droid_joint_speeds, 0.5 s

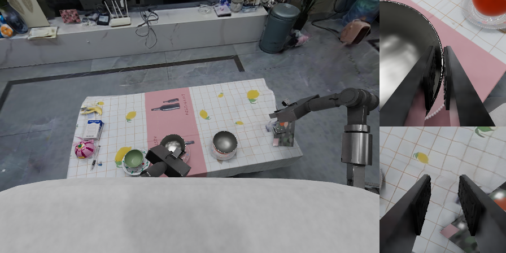R joints 124 -66 -87 -77 41 92 -35, 560 -405 165, 38 32 -87, 54 -84 -7, 27. L joints -70 -100 147 -107 36 60 -13, 381 34 103, 59 -39 -71, -60 -80 -6, 6. Torso joints 14. Base. Camera 64 -1 883, 51 0 -86, 1 -100 0

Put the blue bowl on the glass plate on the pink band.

[0.00, 0.00, 0.00, 0.00, 0.00, 0.00, 0.00, 0.71, -0.01, 0.03, -0.04, 0.15, 0.02, -0.17, -0.08, 1.00, 0.000, 0.000, 0.000, 0.000]
